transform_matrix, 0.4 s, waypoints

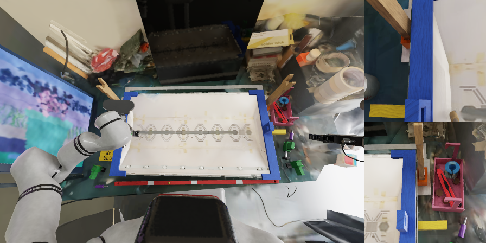R 278 -433 242, 34 0 -94, 0 -100 0, 53. L 328 281 97, 20 27 -94, 0 -96 -28, 32. Camera 146 -4 750, 35 6 -94, 2 -100 -6
right matrix: 0.941 0.000 0.339 0.278 0.000 -1.000 0.000 -0.433 0.339 0.000 -0.941 0.242; gripper: 0.053
left matrix: 0.980 0.005 0.201 0.328 -0.051 -0.961 0.273 0.281 0.195 -0.278 -0.941 0.097; gripper: 0.032

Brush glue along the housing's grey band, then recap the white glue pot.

right matrix: 0.941 -0.004 0.339 0.278 -0.004 -1.000 -0.001 -0.433 0.339 -0.001 -0.941 0.243
left matrix: 0.980 0.006 0.197 0.328 -0.048 -0.962 0.269 0.279 0.192 -0.273 -0.943 0.095; gripper: 0.000
